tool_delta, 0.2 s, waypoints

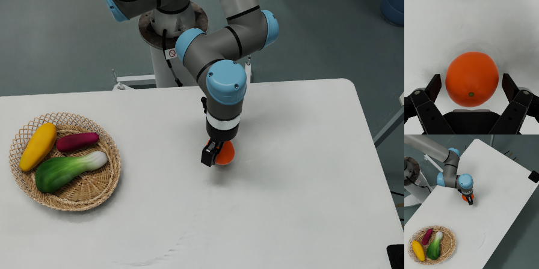R 51 849 413, 0 100 0, 51 0 86, 89. Camera 887, 1 88 47, 100 -1 0

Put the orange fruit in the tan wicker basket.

R499499510500500499470
